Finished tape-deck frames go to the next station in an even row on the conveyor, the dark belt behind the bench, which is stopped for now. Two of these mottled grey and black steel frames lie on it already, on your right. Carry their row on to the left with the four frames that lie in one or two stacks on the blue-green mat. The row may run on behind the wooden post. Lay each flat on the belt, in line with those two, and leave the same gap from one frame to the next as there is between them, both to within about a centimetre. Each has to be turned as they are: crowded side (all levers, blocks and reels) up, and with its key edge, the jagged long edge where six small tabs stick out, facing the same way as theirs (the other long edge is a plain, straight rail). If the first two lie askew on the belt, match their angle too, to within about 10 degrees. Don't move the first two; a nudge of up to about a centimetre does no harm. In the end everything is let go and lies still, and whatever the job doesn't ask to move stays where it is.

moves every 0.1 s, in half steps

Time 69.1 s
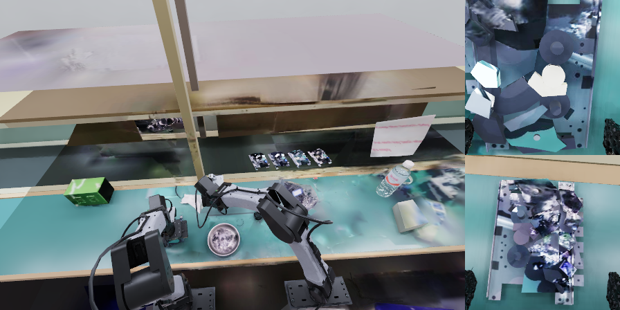C546 R478703379493581559599501512093 L432709335497599517598499521093

R480508503498506498500
R476522504500508498500
R474526504
R482518503
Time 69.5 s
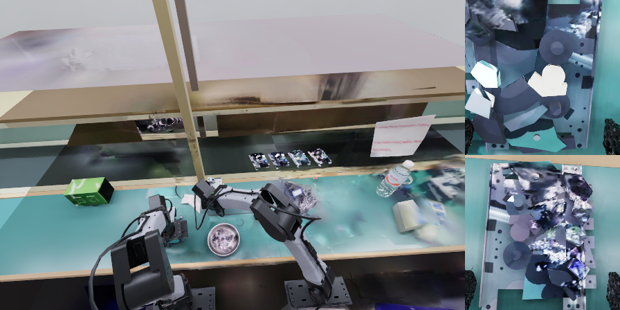C546 R477710379497582557600497508093 L432709335497599517598499521093

R484508507
R483494511506502506500
R481488511505500508500
R483486509506500506500
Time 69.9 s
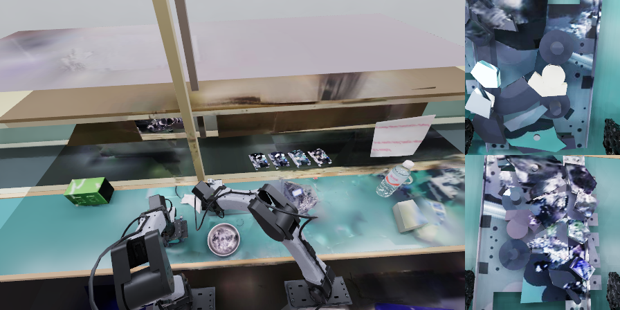C546 R477711379498582557600497508093 L432709335497599517598499521093

R484488507504500506500
R484488507504500506500
R484488507504500506500
R484488507504500506500
R484488507504500506500
R484488507504500504500
R484488507504498504500
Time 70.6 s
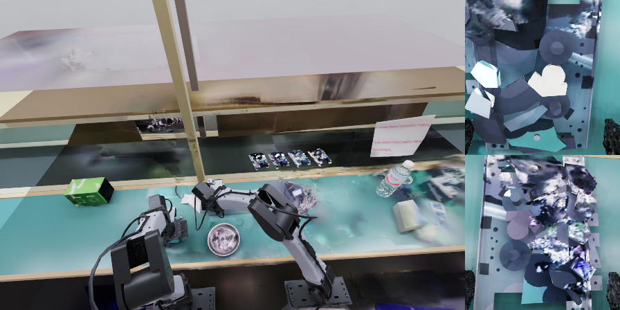C546 R477711379498582557600497507093 L432709335497599517598499521093

R484488507504498504500
R484486507504498506500
R484486507504498506500
R484486507504498504500
R484486507504498504500
R484486507504498506500
R484486507504498506500
R484486507504498504500
R484486507504498504500
R484486507504498504500
R484486507504498504500
R484486507504498506500
R484486507504498504500
R486486507504498504500
R486486507504498504500
R486488505
R486488505
R484484507
R481482509
R481482509
R486486505
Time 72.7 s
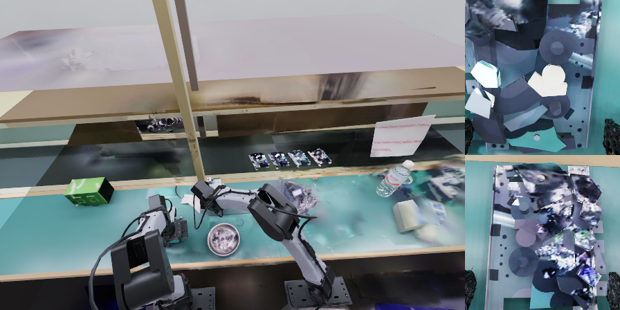C546 R476710380497581558600499507093 L432709335497599517598499521093

R492490501
R492492501
R492492501
R492492501
R492492501
R492492501
R494494500
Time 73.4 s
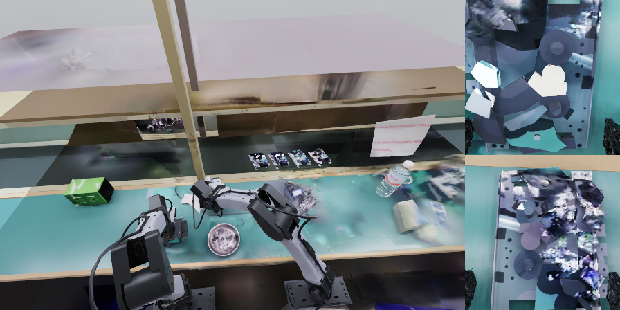C546 R475709380496581559600500507093 L432709335497598517598499521093

hold
hold
hold
hold
R502500498500500498460 L500500502500500500460
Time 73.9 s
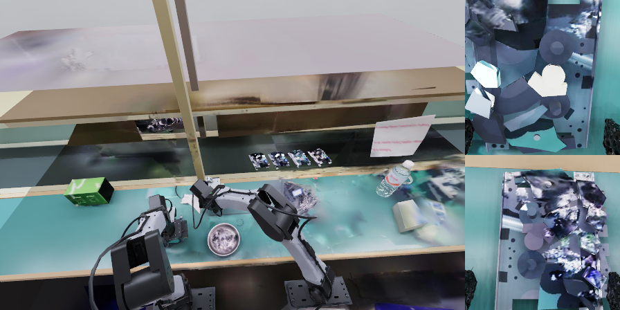C546 R474709380496581559600500507086 L432709335497599517598499521085

R502500498500500500460 L500500500498500500460
R500500498500500500460 L500498500500500500460
R500500500500500500460 L500498500500500500460
R500500500500500500460 L500500500500500500460
